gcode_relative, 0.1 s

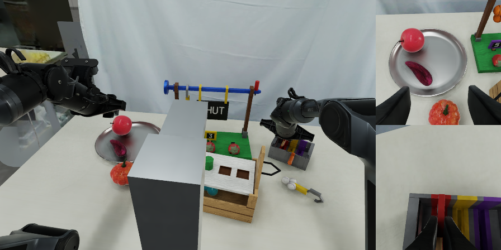R 530 -223 84, 61 -24 -76, -37 -93 0, 5. L 289 292 266, 74 4 -67, 5 -100 0, 55. Camera -176 -22 566, 81 17 -56, 20 -98 0

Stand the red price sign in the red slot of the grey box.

T1 G91 G1 X-0.1 Y-0.1 Z-4.3 A0.0 B0.0 C0.0 S0.0
T2 G91 G1 X0.0 Y0.0 Z0.0 A0.0 B0.0 C0.0 S56.2
